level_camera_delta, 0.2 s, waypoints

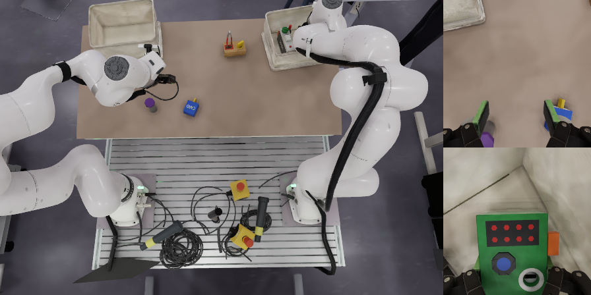R 399 1041 814, 8 97 25, 95 1 -32, 71. L -246 949 559, 16 90 40, 99 -13 -11, 74. Camera 1069, -1 96 28, 100 1 0

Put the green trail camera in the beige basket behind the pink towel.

R500503499500500500511 L500500500500500500501
